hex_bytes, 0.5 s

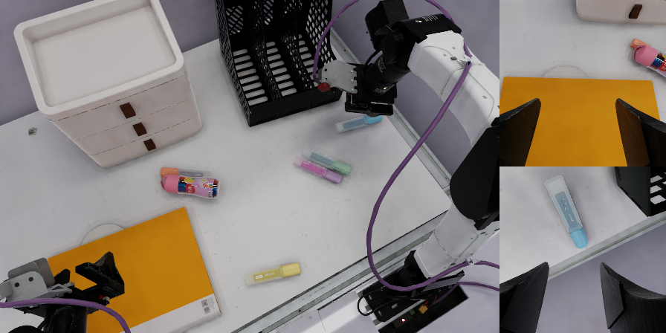R 273 649 413, -13 98 15, 4 -15 99, 55. L -292 613 55, -27 34 90, 93 -16 34, 82. Camera 761, 0 93 37, 100 0 0

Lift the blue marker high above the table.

7AE8599229807485B956B800800800800800800000
